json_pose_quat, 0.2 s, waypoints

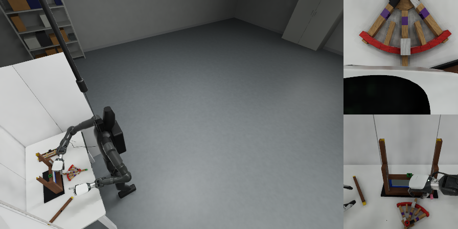R 493 -36 52, -14 4 -99, 35 94 -1, 33, tips -60 126 174, -54 182 167, -41 122 106, -58 127 97, -85 124 93. L 404 265 171, 65 -61 -44, 69 25 68, 47, tips -5 118 188, -5 186 181, 5 124 115, 24 130 113, 45 130 116. Camera -29 1224 1692, -37 -59 -72, -84 53 0
{"right": {"position": [0.493, -0.036, 0.052], "rotation": [0.074, -0.176, -0.982, -0.009], "gripper": 0.033, "thumb": [-0.060, 0.126, 0.174], "index": [-0.054, 0.182, 0.167], "middle": [-0.041, 0.122, 0.106], "ring": [-0.058, 0.127, 0.097], "little": [-0.085, 0.124, 0.093]}, "left": {"position": [0.404, 0.265, 0.171], "rotation": [0.528, 0.611, 0.589, 0.026], "gripper": 0.047, "thumb": [-0.005, 0.118, 0.188], "index": [-0.005, 0.186, 0.181], "middle": [0.005, 0.124, 0.115], "ring": [0.024, 0.130, 0.113], "little": [0.045, 0.130, 0.116]}}

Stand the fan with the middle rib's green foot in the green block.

{"right": {"position": [0.497, -0.031, 0.047], "rotation": [0.066, -0.169, -0.983, -0.011], "index": [-0.054, 0.181, 0.167]}, "left": {"rotation": [0.529, 0.610, 0.589, 0.026], "gripper": 0.050, "thumb": [-0.005, 0.119, 0.188], "index": [-0.005, 0.185, 0.181]}}
